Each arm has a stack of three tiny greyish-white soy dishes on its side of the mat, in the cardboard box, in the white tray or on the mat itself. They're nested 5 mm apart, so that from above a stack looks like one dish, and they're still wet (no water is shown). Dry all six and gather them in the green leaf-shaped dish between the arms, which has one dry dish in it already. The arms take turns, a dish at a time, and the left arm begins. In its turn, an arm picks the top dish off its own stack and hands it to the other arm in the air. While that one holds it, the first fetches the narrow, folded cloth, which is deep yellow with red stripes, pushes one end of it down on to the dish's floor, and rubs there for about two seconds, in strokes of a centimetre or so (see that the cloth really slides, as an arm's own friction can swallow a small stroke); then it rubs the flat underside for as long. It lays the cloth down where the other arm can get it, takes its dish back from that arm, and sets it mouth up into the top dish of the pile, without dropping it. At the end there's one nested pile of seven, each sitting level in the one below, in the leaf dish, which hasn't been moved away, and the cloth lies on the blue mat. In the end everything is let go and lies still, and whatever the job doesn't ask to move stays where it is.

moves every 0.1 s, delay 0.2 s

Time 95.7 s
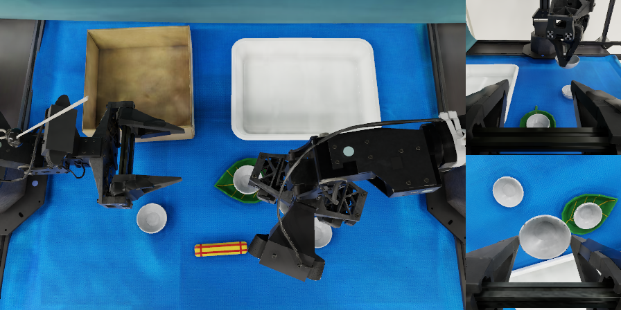C574 R523657279504600499406505534055 L481643297600504496496503400068

R470486518500487500490 L514493500
R474488515500489499490 L512493500
R478490513500492499490 L510493500
R482492511500493500490 L509493500
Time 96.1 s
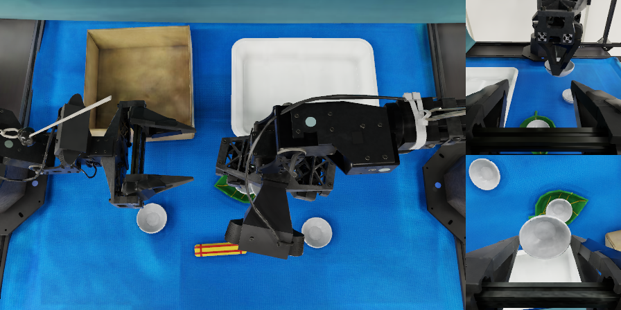C574 R513652285504600500402504518055 L485642297600504496496503400068

R485493509500494500490 L508493499
R488494507500495500490 L507493500
R491495505500496499490 L505492500
R493497505 L505493499
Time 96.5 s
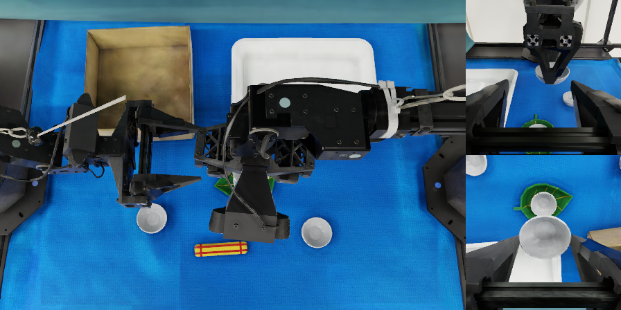C574 R507649288504600500400504508055 L488642297600504496496503400068

R493496504500498500490 L504493500
R493497505500497500490 L505493500
R493496505500497500490 L504494500
R495497504 L504494500
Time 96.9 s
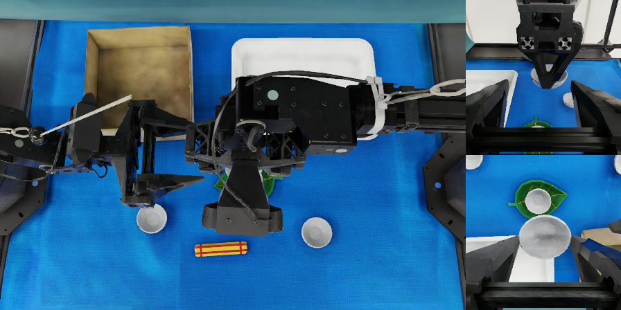C574 R504648290504600500400504504055 L489642297600504496496503400068

R497498502 L503494500
L502493500
L502493500
L502493500
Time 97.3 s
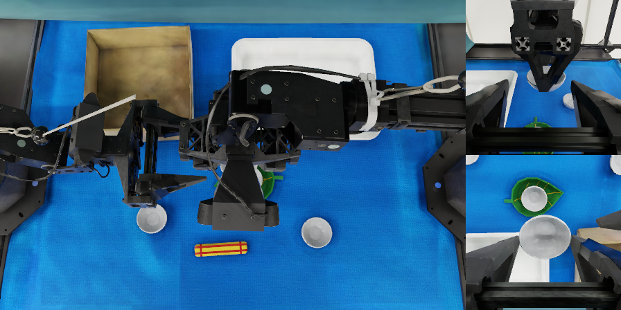C574 R503647290504600500400504502055 L490641297600504496496503400068

L501495500
L500496500
L500497500
L500497500
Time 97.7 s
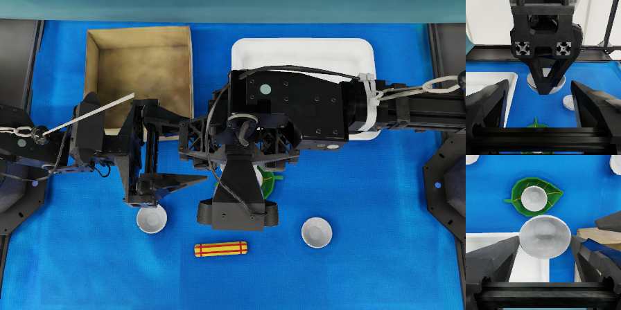C574 R502647290504600500400504502055 L490641297600503496496503400068

L500498500
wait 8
L504502499
L508506499
L516511497
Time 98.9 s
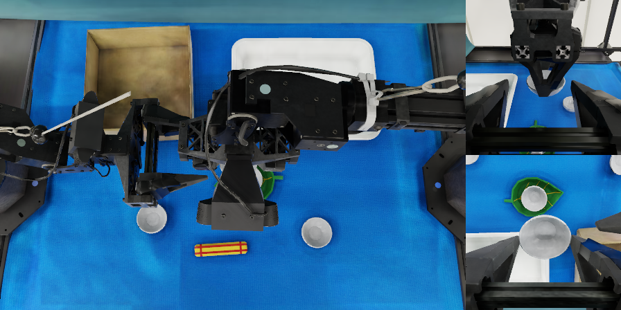C574 R502647291505600500400505502055 L490640297600503496496503400068

L520514496
L519513496
L517510496
L514507496
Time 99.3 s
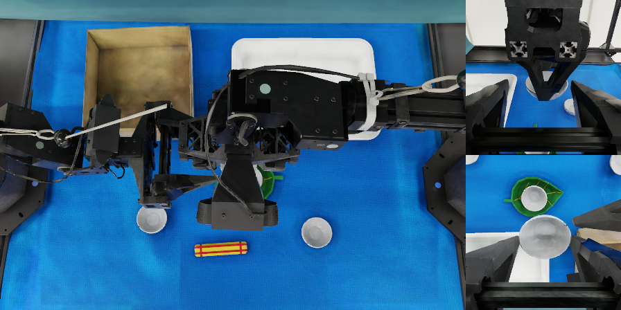C574 R502647291505600500400505503055 L495643297600502496496503400068

L512505496
L510504496
L509505496501502500500
L507504497
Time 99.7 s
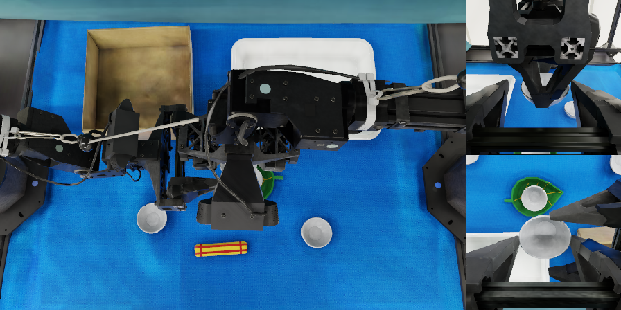C574 R502647291505600500400505503055 L500645297600502496496503400068

L507503498
L508502499
L507503499
L504502499
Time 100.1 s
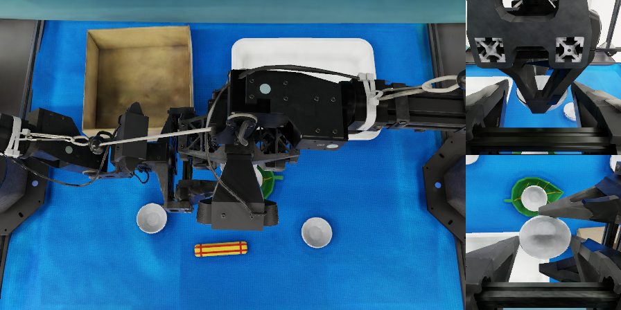C574 R502647291505600500400505503055 L503646296600502495495504400068

L502501501
hold
L500502501
L500502500
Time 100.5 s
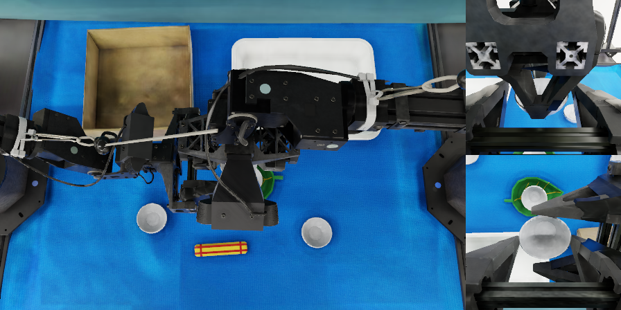C574 R502647291505600500400505503055 L504646296600502495495504400068

hold
L500502501
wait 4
L500500500500500501460
L500501500500500501460
L500500500500500500460
L499499501500499500460
L499499501500500500460
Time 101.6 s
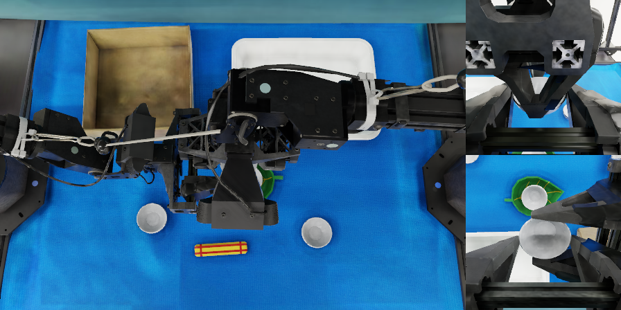C574 R503647291505600501400505503055 L504646296600503494494504400054

L500500500500500500460
R500500500500499500514
R500500500500499500514
R500501500500500500512
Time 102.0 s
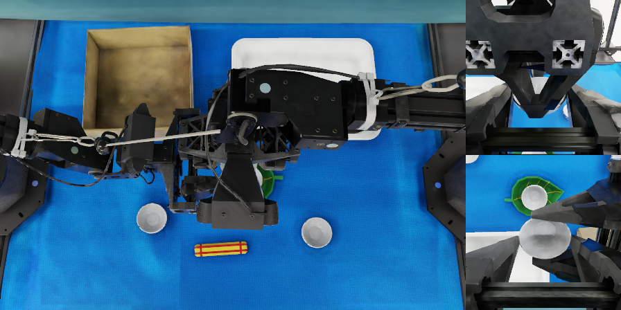C574 R503647291505600501400505502055 L504646296600503494494504400054

hold
hold
hold
hold
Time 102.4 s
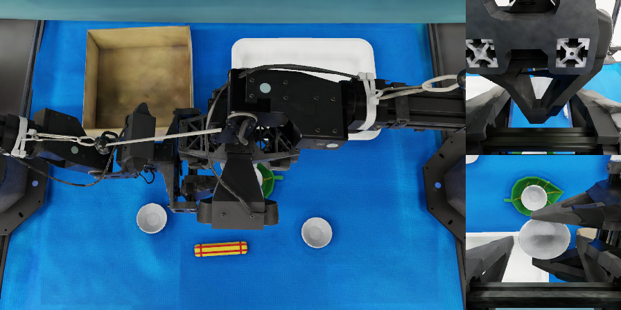C574 R502647291505600500400505502067 L504646296600503495495504400054

R500496500 L499499501
R501492500 L498499501
R501485500500502500500 L489500503500499500490
R501482500500505500500 L480499505
R501488495500510500500 L468499508499498499490
R501496490500514499500 L462499511499497500490
R501500489500512499500 L465500510
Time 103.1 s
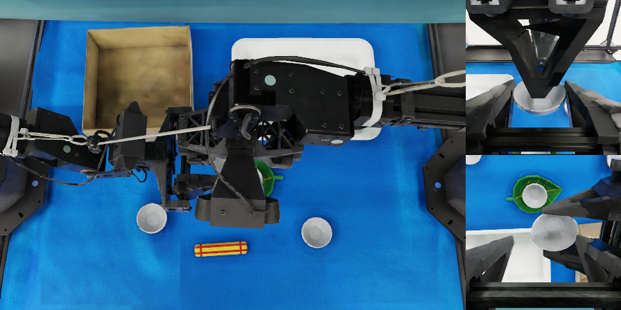C574 R503642291504600500400504507067 L500646297600503495495504400054

R500505483500512500500 L465501510500497500490
R499509479500514500500 L462503510500497500490
R500513478500514499500 L463502509500497500490
R501515474500515499500 L462503510500496501490
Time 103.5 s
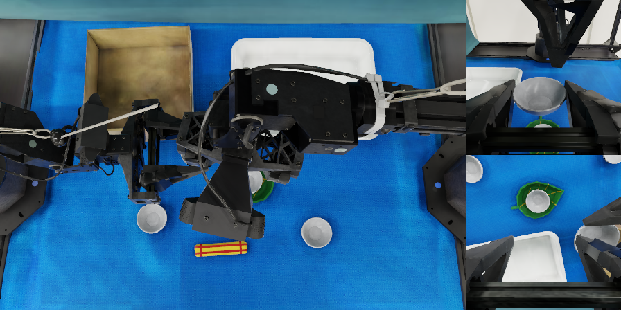C574 R503641287504600499403504524067 L488646300600502499499503400054

R501517472500517499500 L460504510500496501490
R501514478500513498500 L469505508501497502490
R501516476500514498479 L477507507501498502490
R500520473500518498479 L482507505501498502490
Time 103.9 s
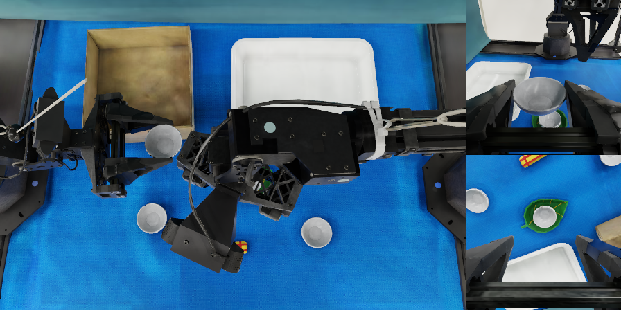C574 R502645279503600498410504543067 L475645303600501503503502400054

R499526473500521499487 L488508503
R499530473500521498500 L494508501
R498535482500521498500 L498508500
R497539488500522498500 L499507500
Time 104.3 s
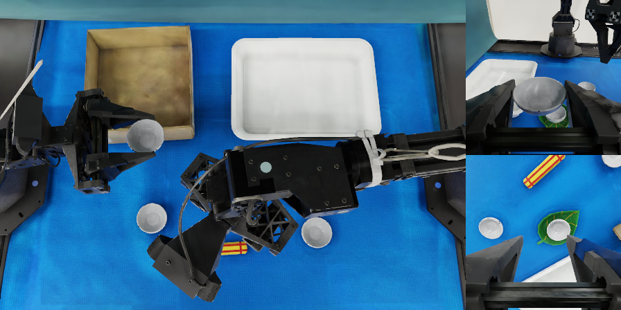C574 R501650270503600497422504563046 L469645305600500505505503400054

R497542493501522498500 L499507499
R497542493501522498500 L499507499
R498542494501521499500 L500506500
R498542493500521499500 L500504499
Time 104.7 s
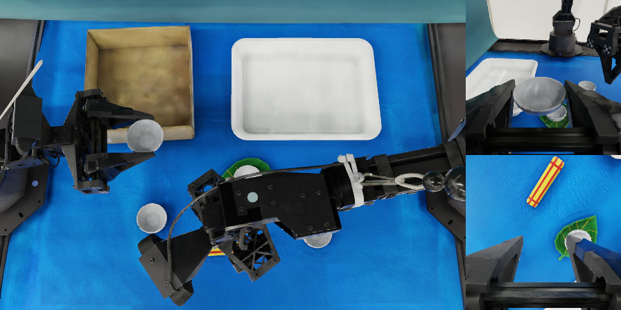C574 R499661266503600496443505582046 L469645305600501505505503400054

R498541494500521499500 L500503499
R498537495501519499500 L500502499
R499530496501514498500
R500525496501511498500
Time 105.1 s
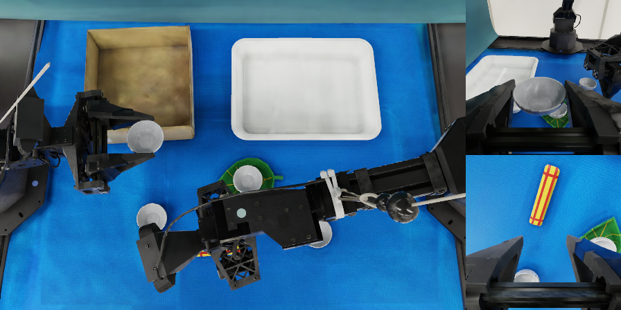C574 R498674264501600495468506594046 L469646305600503506506503400054

R501522497501509499500
R501520498501508499500
R501517499501506499500
R502515499500506499500
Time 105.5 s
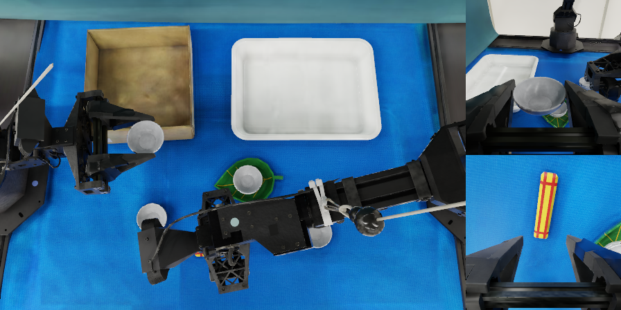C574 R496681263501600494482506598046 L469647305600503506506503400054

R503513499500504499500
R502512499501504499500
R502512499501505498500
R503514498501505498500
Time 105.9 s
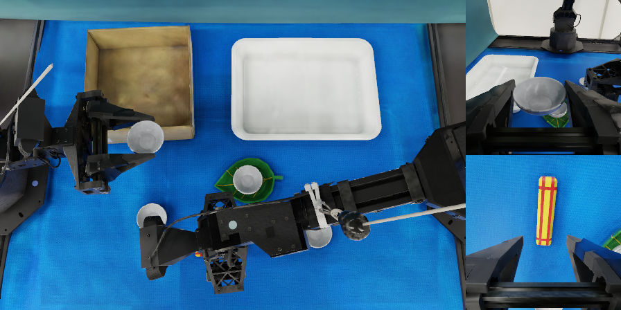C574 R496684263500600494489506599046 L469646305600503506506503400054

R502509499
R502507499
R502505500
R502505500
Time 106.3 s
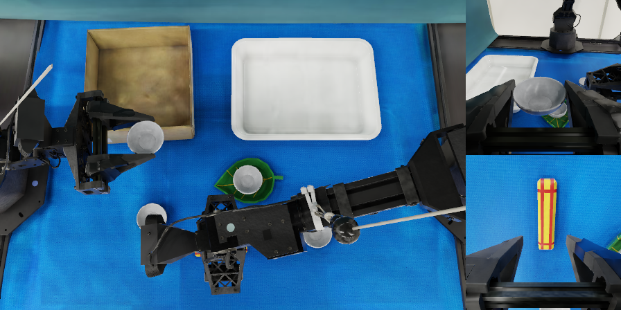C574 R496687262501600494494506600046 L469646305600503506505503400054

R503504500
R502503500
R503504500
R502503500
R501502500
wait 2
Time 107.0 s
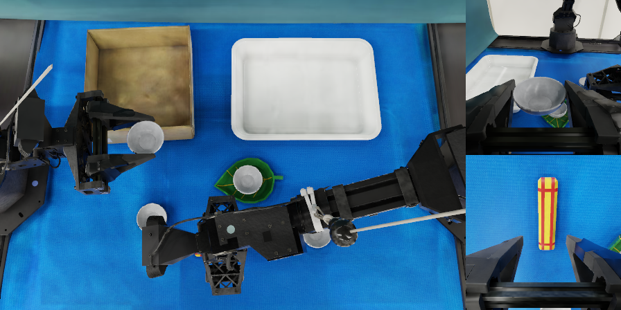C574 R496688262501600495494506600046 L469646305600503505505504400054

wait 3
R500504501
R500509501
R501514501
R501515501
R501514501
R501512500
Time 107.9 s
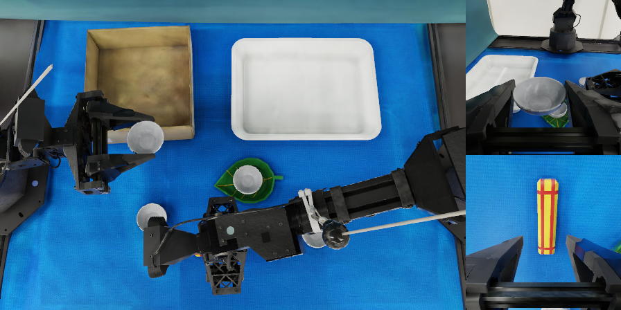C574 R497690262501600495494505600046 L469646305600503505505504400054

R500510501
R501507501
R501507500
R501508500
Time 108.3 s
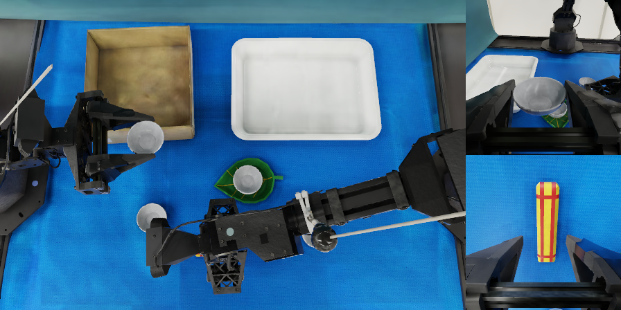C574 R497695262501600495494505600046 L469646305600503505505504400054

R500509500
R500506500
R500503501
hold
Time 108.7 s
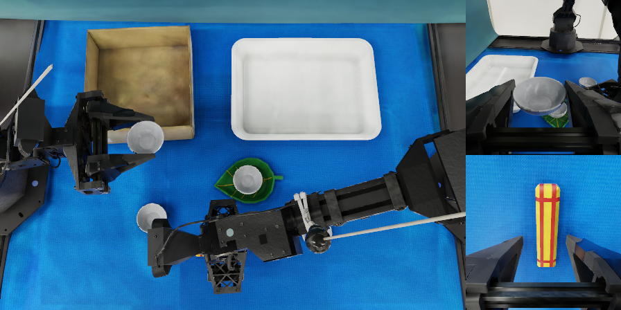C574 R497697263501600495494505600046 L469646305600503505505504400054

hold
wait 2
R501501500500500500460
R501501501500500500460
R500500500500500500468
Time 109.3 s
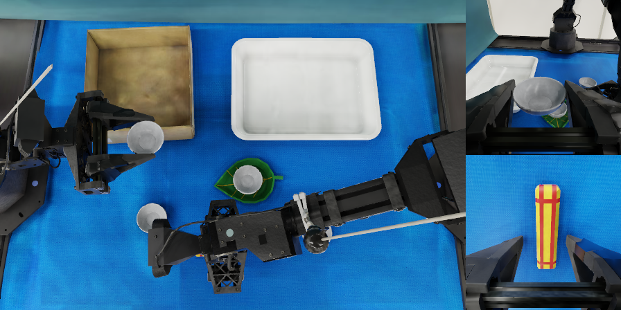C574 R497697263501600495494505600039 L469646305600503505505504400054

R499499500500500500480
R500500500500500500480
R500500501500500500480
R500495501
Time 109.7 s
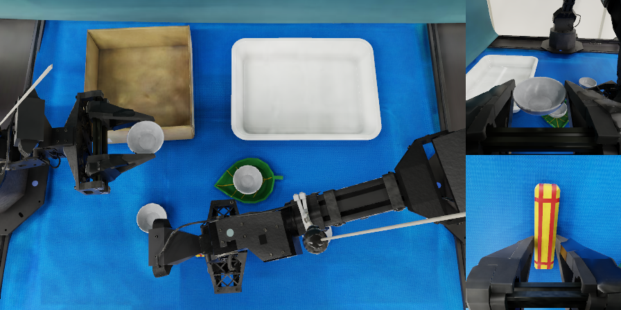C574 R497698263502600495494505600020 L469646305600503505505504400054

R499489501500500502490
R498476502498500507490
R497463503497501512490
R494450505496502518490
R492446507495503522490
R492446508495503524490
R492446509495503524490
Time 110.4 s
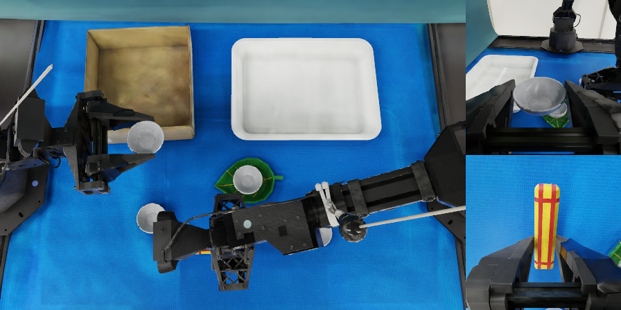C574 R497688264489599492493507600020 L469646305600503506505504400054

R493446508495503524490
R493447509495503524490
R492448512496502525490
R490450515497502525490
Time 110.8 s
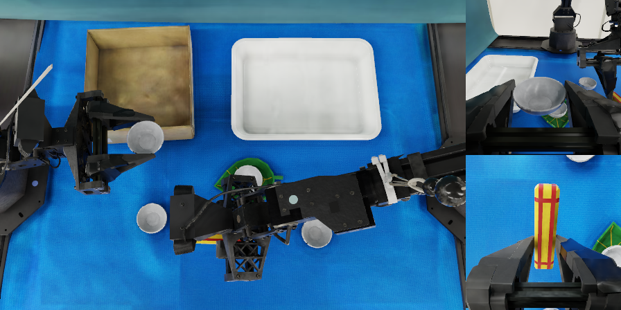C574 R494670266462592487494511599020 L469646305600503506505503400054

R488456522498503524490
R486459526499504524490
R484461531500505525490
R483462532501504525490
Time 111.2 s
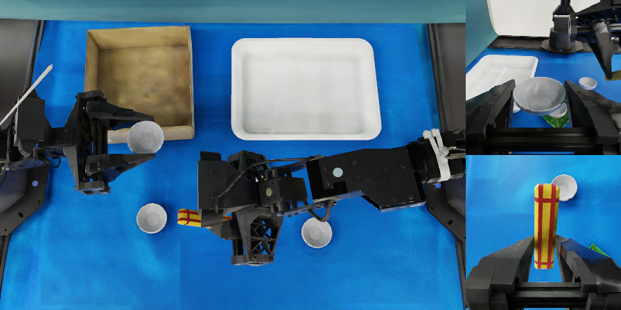C574 R491655272438577486493512599020 L469646305600503506505503400054

R483462533502504525490
R484463533502505524490
R482464533502506524490
R481466532503505525490
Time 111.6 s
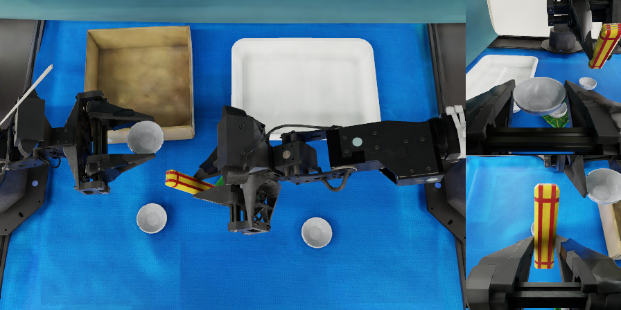C574 R486644281420559490494509599020 L469646305600503506505503400054

R476476530503505524490
R473486525502504522490
R477496517502502515490
R479500511502501512490
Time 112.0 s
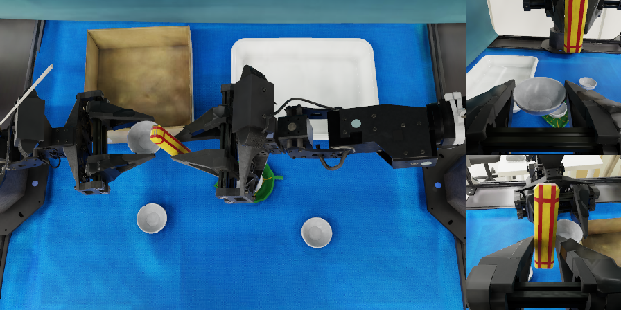C574 R479632293405531498499504600020 L469646305600503506505503400054

R480498509501501511490
R481497509501501510490
R483495509501501509490
R485495507501501508490
